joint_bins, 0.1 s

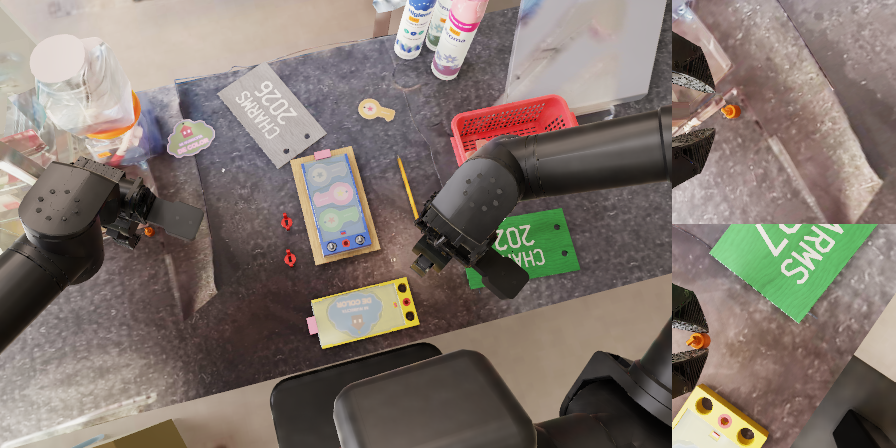R joints 50 -143 -42 -125 25 -40 41, 293 -149 32, -2 -1 -100, -56 83 0, 16. L joints -127 56 -139 -107 5 13 -67, 477 337 57, 10 16 -98, -85 52 0, 35. Camera 166 54 931, 25 -6 -97, -25 -97 0

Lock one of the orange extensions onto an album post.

118 128 126 129 112 126 135 0 128 128 128 128 128 128 128 92
